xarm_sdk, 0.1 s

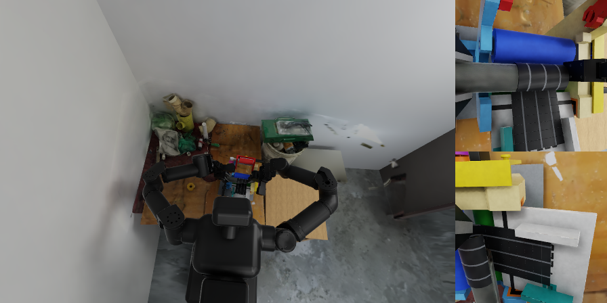R 373 -114 174, 2 42 -91, 7 90 43, 0. L 377 33 165, -6 -49 -87, -100 9 1, 33. Camera -85 14 1424, 47 2 -88, 9 -100 2
right.set_servo_cartesian([373.4, -114.2, 173.7, 154.8, -0.5, 175.8])
right.set_gripper_position(0)
left.set_servo_cartesian([377.4, 33.0, 165.2, 179.1, -29.3, -94.7])
left.set_gripper_position(259)

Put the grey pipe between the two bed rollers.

right.set_servo_cartesian([373.4, -114.1, 173.7, 154.8, -0.4, 175.7])
left.set_servo_cartesian([378.3, 33.5, 166.1, 179.2, -29.3, -94.5])
left.set_gripper_position(145)
